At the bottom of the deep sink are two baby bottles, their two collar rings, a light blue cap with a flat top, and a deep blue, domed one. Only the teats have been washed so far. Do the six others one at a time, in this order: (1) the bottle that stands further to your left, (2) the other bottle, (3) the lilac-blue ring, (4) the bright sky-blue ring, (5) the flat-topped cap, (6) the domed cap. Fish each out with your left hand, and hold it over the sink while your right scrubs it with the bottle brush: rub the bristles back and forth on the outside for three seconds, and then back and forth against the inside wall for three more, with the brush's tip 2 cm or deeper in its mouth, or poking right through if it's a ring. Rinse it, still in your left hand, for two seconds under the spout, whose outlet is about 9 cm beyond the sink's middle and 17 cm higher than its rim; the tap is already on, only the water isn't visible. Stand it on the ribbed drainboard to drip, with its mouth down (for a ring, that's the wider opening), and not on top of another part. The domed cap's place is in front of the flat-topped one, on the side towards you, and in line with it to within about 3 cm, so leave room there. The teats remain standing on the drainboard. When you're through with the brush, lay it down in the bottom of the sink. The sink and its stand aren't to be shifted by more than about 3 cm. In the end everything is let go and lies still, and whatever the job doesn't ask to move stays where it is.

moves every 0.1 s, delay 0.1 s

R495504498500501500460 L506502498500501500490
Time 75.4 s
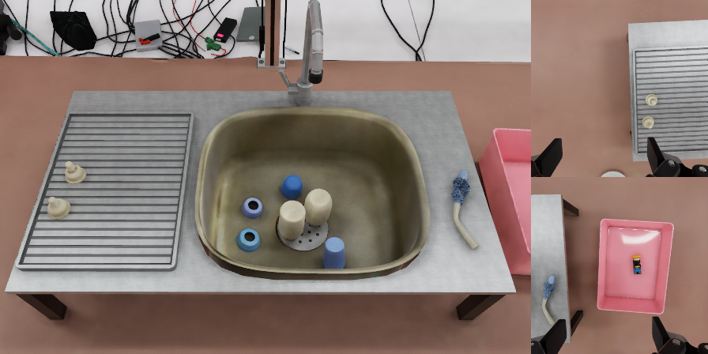C556 R649607372497600496600503502089e640551257 L384599377500600498600500496088e376551262

R490509496500502500460 L511505496500503500490
R476521490500504500460 L528512491500506501490
R461531485501507499466 L542518486500510501500
R445543476502509499480 L560525479500514502500
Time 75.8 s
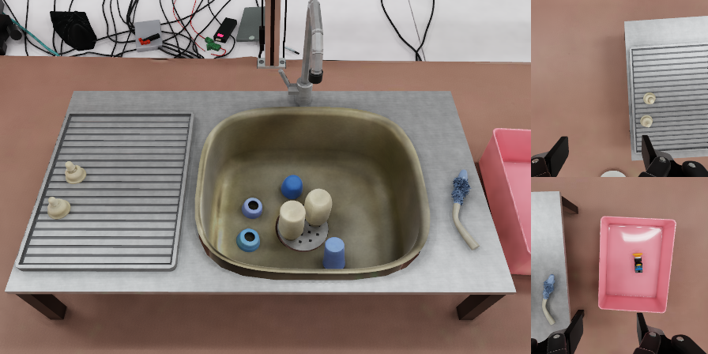C556 R646610371497600495600503501054e639551256 L388601376499600497600500493078e377551262

R434550468503511499492 L570529472500516502500
R430553462503512499500 L575531467500517502500
R430554459504513500500 L576531466500517502500
R432554459504513500500 L575531466501517502500
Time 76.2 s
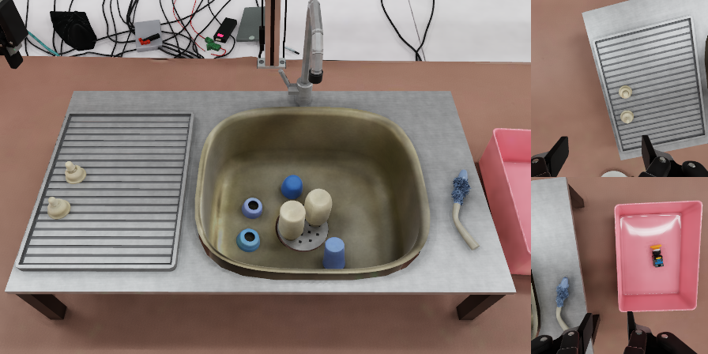C556 R624628364499600495599500489040e636551249 L413611368496600495596502473078e380551260

R434554460504513500500 L574531467501516501500
R435554461503513500500 L573531468501516501500
R435554463503513501500 L573531469500516501500
R442550468503512501500 L574532471500516501500
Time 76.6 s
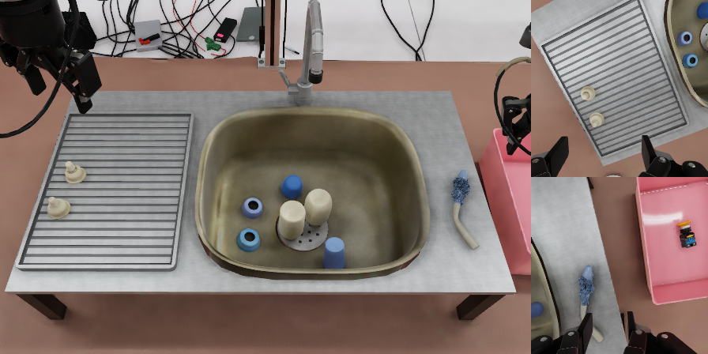C556 R603646354500600496597499478040e634551244 L437621358493600496589504454078e383551259

R451547472503510501500 L576533474499516501500
R469536481502507501500 L577535476499516502500
R482528490502505501500 L577535478499516502500
R491516497501504502500 L578534480500517503500
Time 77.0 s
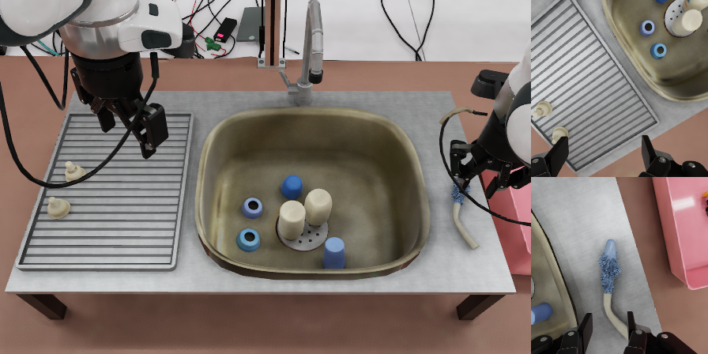C556 R592658347501600498596498471040e632551243 L457630349492600495580504441078e386552261

R493508501501503502500 L579531482500517503500
R493504502501502502500 L581530483500517502500
R493502502501502502500 L582530484500517502500
R493501501500502502500 L583530484499517502500
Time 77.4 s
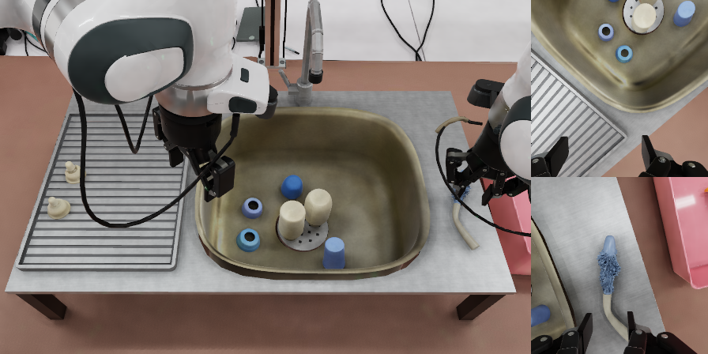C556 R592661347501600498595498470040e632551243 L480641339488599497567505426078e394555270

R493502501500502502500 L584530484499517502500
R494502501 L583535490499517501500
R495502501 L581541496499517500500
R497501500 L564550519499515497500
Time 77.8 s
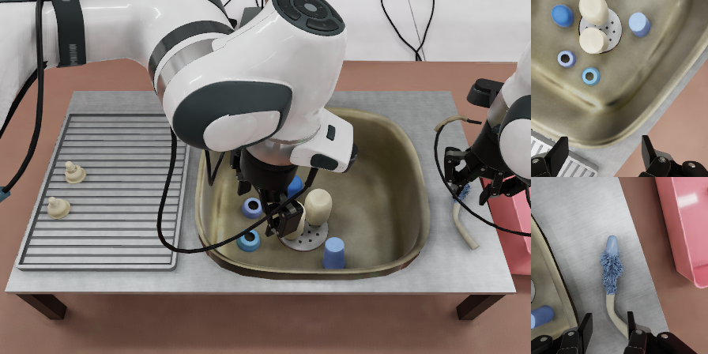C556 R591661347500600499595500469040e632551243 L504651332486599499551506414078e407564282

L549557539499513494500
L527558560499511492500
L509556572499510490500
L500549567500508491500
